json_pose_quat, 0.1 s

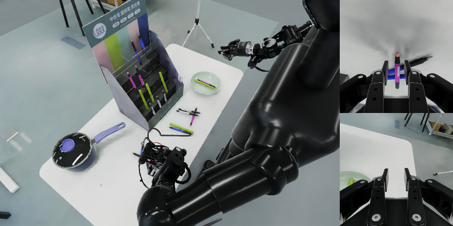R 358 -426 207, 87 -9 -49, 5 -96 27, 30. L 325 274 30, 42 -3 -91, -19 97 -12, 29. Camera 103 451 860, 32 -45 -84, -82 -58 0
{"right": {"position": [0.358, -0.426, 0.207], "rotation": [0.107, 0.857, 0.090, 0.495], "gripper": 0.030}, "left": {"position": [0.325, 0.274, 0.030], "rotation": [0.213, -0.108, 0.970, -0.039], "gripper": 0.029}}

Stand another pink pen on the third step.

{"left": {"position": [0.327, 0.272, 0.025], "rotation": [0.215, -0.108, 0.970, -0.040]}}
